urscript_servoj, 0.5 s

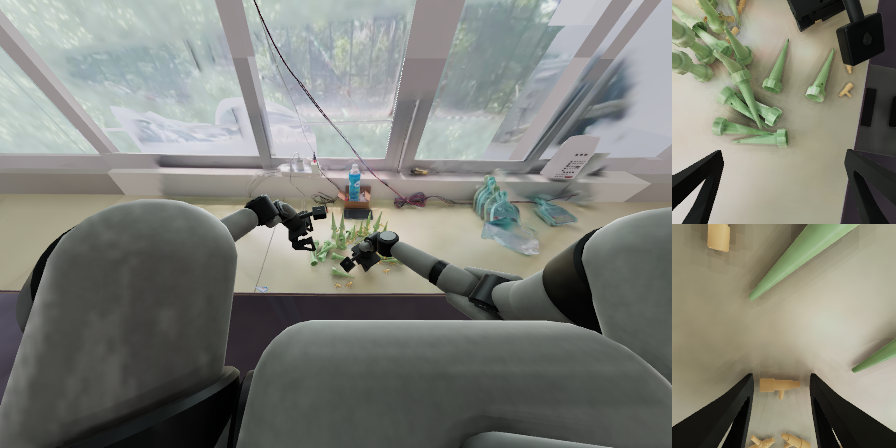R joints -17 19 -43 -82 -64 2 -75, 488 -56 12, 0 1 -100, 82 58 0, 40. L joints -22 52 -33 -114 -2 35 -61, 500 144 172, 9 -46 -89, -98 -18 -1, 89. Torso joints 708. Base. Camera 66 57 689, 70 0 -71, 0 -100 0
servoj([-0.3030, 0.3291, -0.7567, -1.4288, -1.1152, 0.0398, -1.3109]) # right
rq_move(142) # right
servoj([-0.3769, 0.9149, -0.5728, -1.9831, -0.0263, 0.6187, -1.0589]) # left
rq_move(2) # left
set_torso([0.708])
set_base([0.000, 0.000, 0.0000])

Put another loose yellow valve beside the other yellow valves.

servoj([-0.3032, 0.3263, -0.7567, -1.4261, -1.1190, 0.0394, -1.3142]) # right
rq_move(169) # right
set_base([0.000, 0.000, -0.0003])
